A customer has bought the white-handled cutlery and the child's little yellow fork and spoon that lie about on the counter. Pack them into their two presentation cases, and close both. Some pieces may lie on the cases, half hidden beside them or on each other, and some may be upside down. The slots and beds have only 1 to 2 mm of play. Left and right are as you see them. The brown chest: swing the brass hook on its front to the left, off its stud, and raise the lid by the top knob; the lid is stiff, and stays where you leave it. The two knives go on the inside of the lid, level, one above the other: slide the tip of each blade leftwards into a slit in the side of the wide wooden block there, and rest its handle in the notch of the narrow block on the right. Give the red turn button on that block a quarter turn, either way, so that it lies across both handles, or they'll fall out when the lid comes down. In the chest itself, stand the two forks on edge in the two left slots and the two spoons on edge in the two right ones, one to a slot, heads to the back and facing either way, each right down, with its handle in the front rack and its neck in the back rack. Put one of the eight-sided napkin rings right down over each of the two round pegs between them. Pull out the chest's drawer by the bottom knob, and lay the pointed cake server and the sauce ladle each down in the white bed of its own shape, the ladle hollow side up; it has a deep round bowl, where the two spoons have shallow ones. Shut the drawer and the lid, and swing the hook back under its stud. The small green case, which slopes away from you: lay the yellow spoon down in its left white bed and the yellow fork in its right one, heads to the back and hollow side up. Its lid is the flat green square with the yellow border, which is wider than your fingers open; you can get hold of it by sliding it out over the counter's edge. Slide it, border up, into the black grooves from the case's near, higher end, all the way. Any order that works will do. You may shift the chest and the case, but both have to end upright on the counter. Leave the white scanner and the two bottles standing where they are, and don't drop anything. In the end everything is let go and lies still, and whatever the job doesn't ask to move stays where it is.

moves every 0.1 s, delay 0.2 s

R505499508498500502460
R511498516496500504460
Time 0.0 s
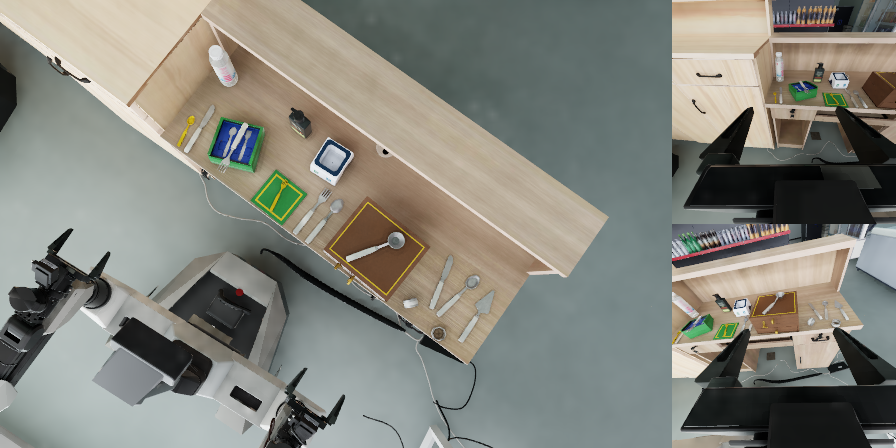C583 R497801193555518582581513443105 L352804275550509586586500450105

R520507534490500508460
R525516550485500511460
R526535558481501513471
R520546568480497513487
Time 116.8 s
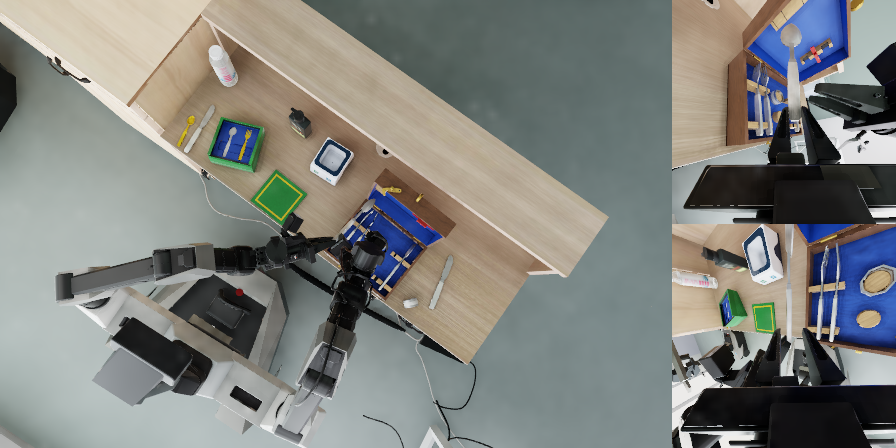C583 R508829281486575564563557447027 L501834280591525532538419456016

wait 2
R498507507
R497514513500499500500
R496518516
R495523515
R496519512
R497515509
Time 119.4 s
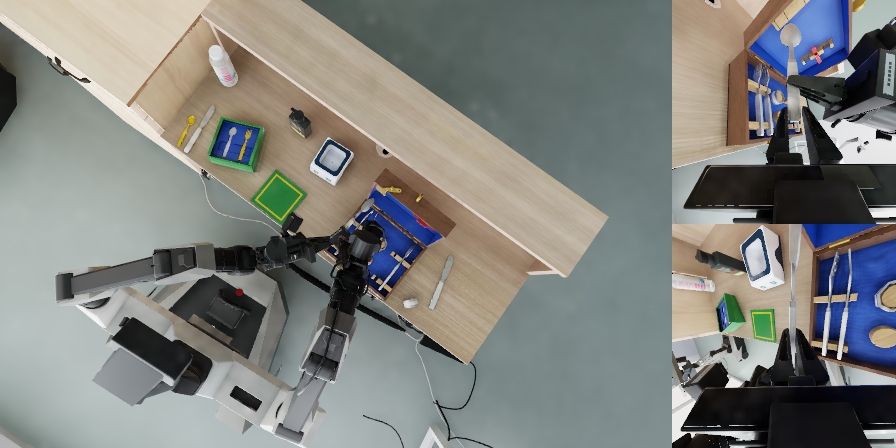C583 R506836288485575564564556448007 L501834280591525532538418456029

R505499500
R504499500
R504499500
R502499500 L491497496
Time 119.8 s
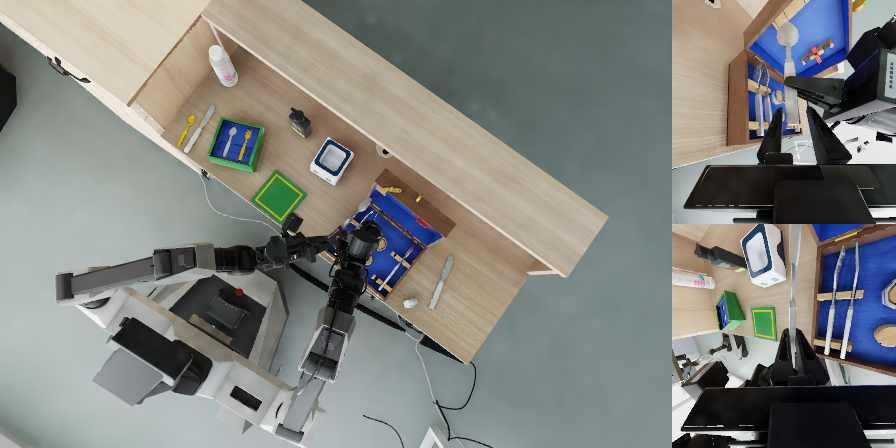C583 R506836289486575564564557448007 L501834280591525532538418456030

L482495491
L465494500500500503500
L453492509501501506500
R510504492497500497494 L446494528502500510500
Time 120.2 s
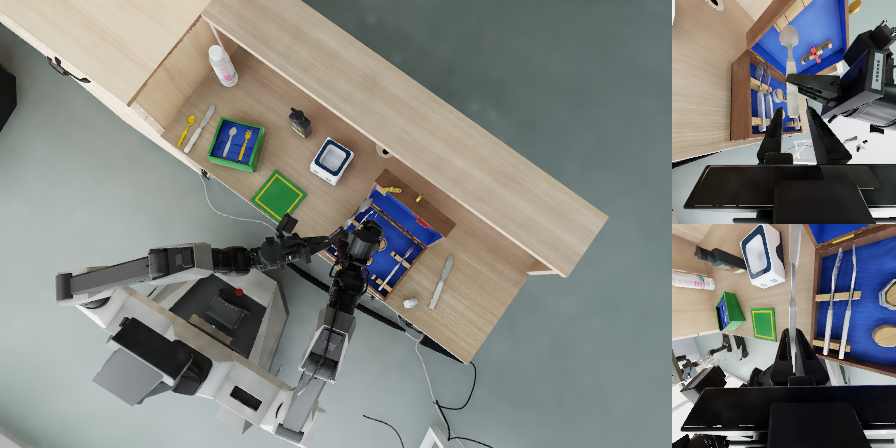C583 R506836289486575564564557448007 L494833279591526532539419456030

R519508483493499494494 L444498546502497514500
R536516467485499488494 L443500552502497515506
R549520457480499482494 L443498549502498514506
R553522454478500481494 L443498550502498513500
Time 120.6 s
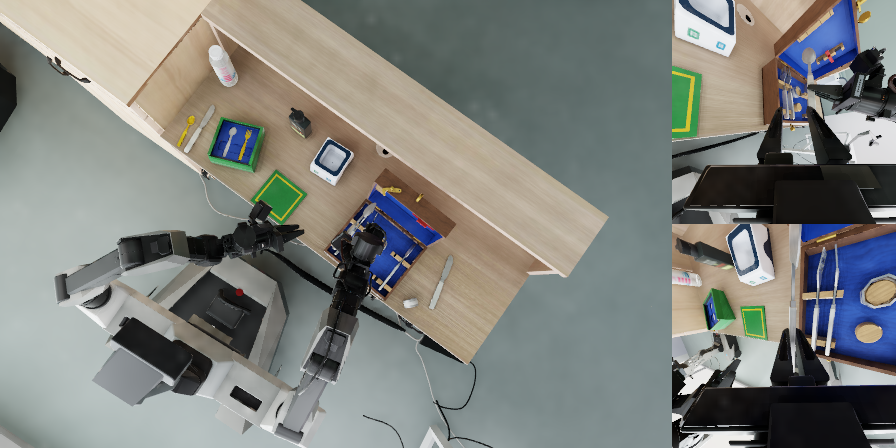C583 R513840282493583556571544445007 L474832291586540533551428453033

R551524454478500482494 L443499551502497514500
R539525463483500487494 L443501551502496514500
R529525471487500491494 L443501549502497514500
R515522484493500495494 L444505549502497514500
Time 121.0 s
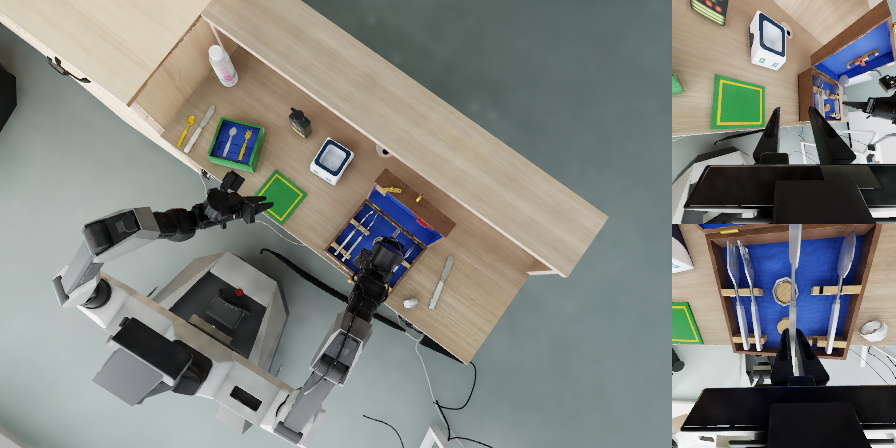C583 R533848265516594531579507439007 L452832310576554535565441452035

R504520494497501499494 L445509550502496514500
R500512498 L446516549502497515500
R499506499 L446521548503498516500
L448526547503497517500
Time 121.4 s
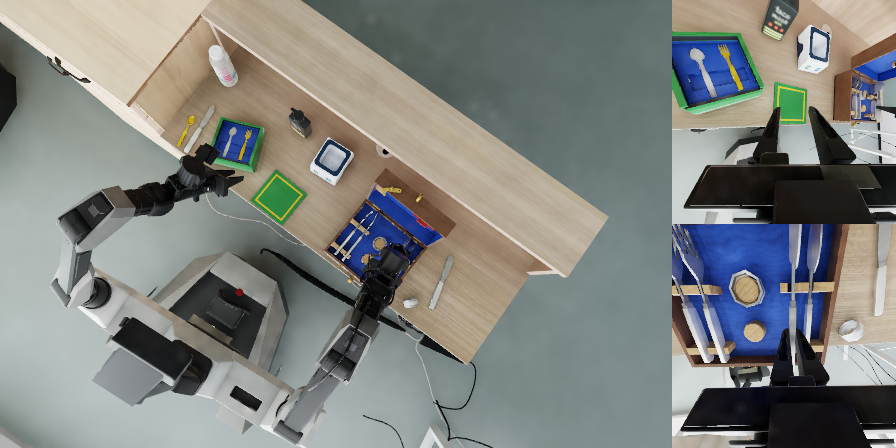C583 R537855261520595525579500438007 L430836328562568538576458450035

L449531545502496518500
L450534545502496518500
L450535545501497517500
L454533541501497515500
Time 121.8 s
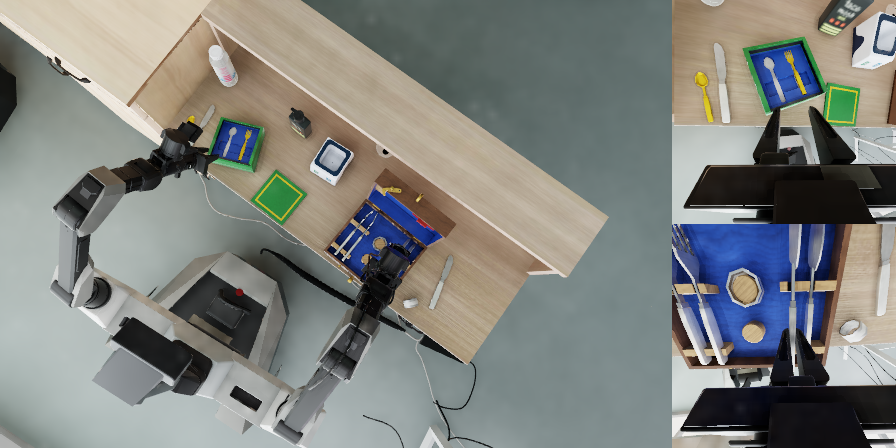C583 R537855261521595525579499438007 L410846345544579543584481450035

L457530538502497514500
L469528527502498511500
L479528519501498507500
L490523508500499503500
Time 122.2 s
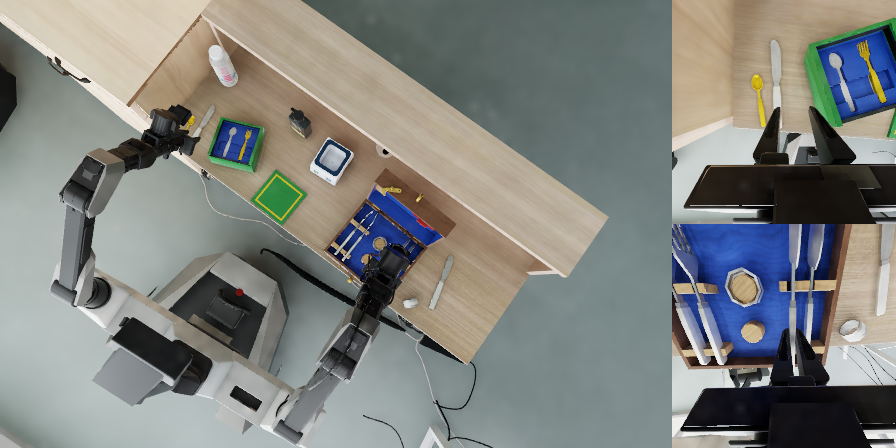C583 R537855261521595525579499438007 L394858360526585546588499452035

L496517503
L498509501
L498503500
L498501500
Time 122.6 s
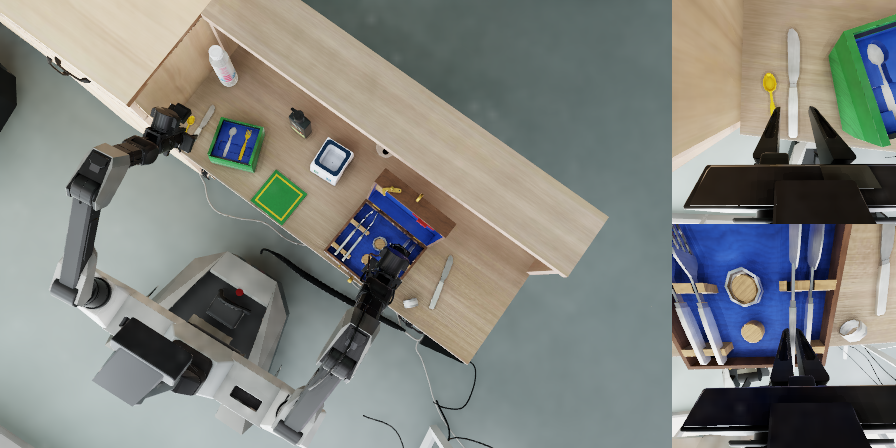C583 R537855261521595525579499438007 L392865362524585546588501452035

L498501500
L498501500
L498500500
L498501500
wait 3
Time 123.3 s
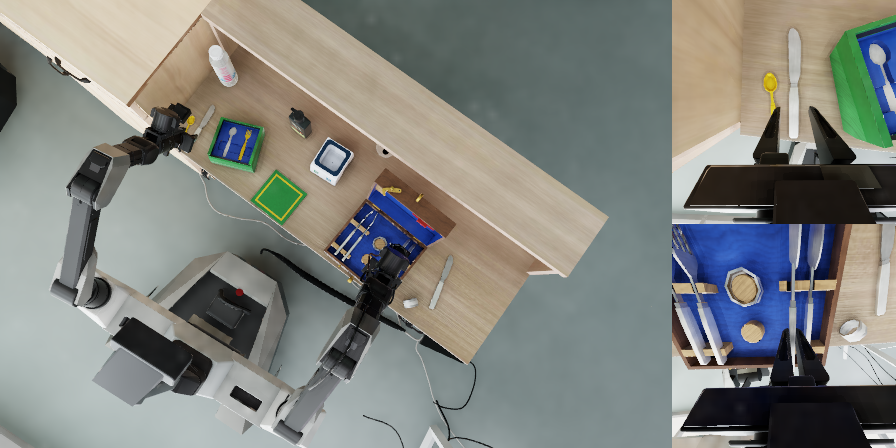C583 R537855261521595525579499438007 L392865362524585547588501452035

hold
R500502501500499501494 L501506497499500501500
R499504501 L502512493
R499505501 L503516493
R499505501 L503517495
R499504501 L505515499
